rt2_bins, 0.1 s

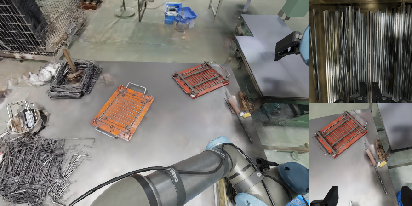R 544 -421 485, 47 -9 -88, -19 -98 0, 88. L 273 -407 25, 3 0 -100, -4 -100 -1, 12. Camera 159 -50 768, 60 4 -80, 6 -100 0

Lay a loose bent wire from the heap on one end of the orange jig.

0 128 128 128 128 128 128 0 128 128 130 128 128 128 217
